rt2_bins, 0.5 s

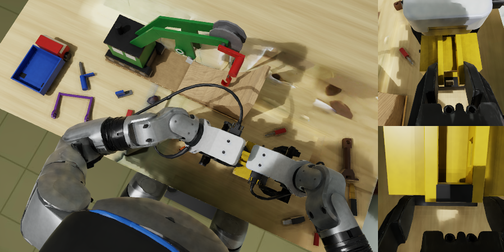R 227 -147 37, 7 36 -93, 99 4 9, 78. L 215 -74 94, 8 -85 -53, -99 -4 -9, 28. Camera 107 -5 712, 19 9 -98, 43 -90 0

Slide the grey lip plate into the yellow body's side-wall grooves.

0 128 118 128 128 128 128 15 128 128 128 128 128 128 203
